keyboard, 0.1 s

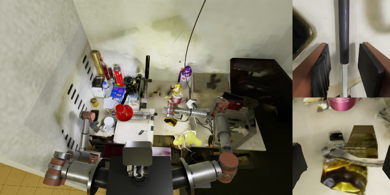R 198 1238 715, 20 79 58, 94 2 -35, 72. L -471 1349 610, 6 100 6, 74 0 -67, 26. Camera 1373, -2 82 57, 100 2 0

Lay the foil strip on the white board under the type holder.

R> d9 f14 w20 k1 e3 L> x1
